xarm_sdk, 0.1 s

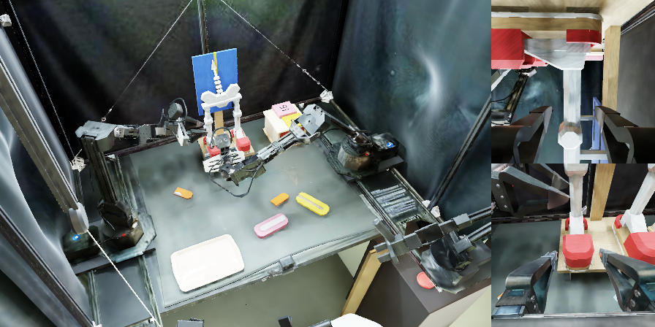R 151 68 138, 94 -3 -35, -3 -100 -1, 62. L 245 87 190, -2 -98 -21, 100 -2 0, 45. Camera -826 349 1153, 63 -26 -73, -38 -92 0
right.set_servo_cartesian([150.7, 67.8, 138.4, -177.7, -69.5, -4.1])
right.set_gripper_position(850)
left.set_servo_cartesian([245.0, 87.4, 189.8, -178.7, 77.7, 90.3])
left.set_gripper_position(620)

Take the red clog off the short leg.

right.set_servo_cartesian([166.1, 64.6, 122.4, -182.6, -69.9, 0.3])
left.set_servo_cartesian([241.0, 77.1, 188.0, -179.1, 77.6, 89.4])
left.set_gripper_position(607)
